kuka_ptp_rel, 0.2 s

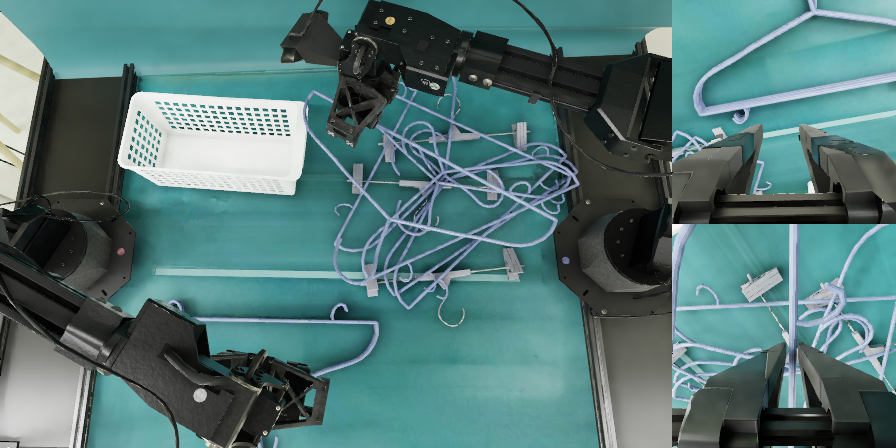R joints -22 24 -20 -1 86 8, 187 -36 177, 1 -2 -100, 85 -52 2, 3. L joints -27 13 -10 1 89 73, -189 96 220, 2 2 -100, 18 98 3, 23. Camera -144 5 799, 26 1 -97, 0 -100 -1

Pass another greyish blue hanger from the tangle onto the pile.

R: PTP_REL {A1 2.50, A2 1.41, A3 -2.65, A4 0.50, A5 0.98, A6 3.56}
R: GRIP(0.0)
L: PTP_REL {A1 3.64, A2 1.17, A3 -2.93, A4 -0.14, A5 1.78, A6 6.91}
L: GRIP(23.8)
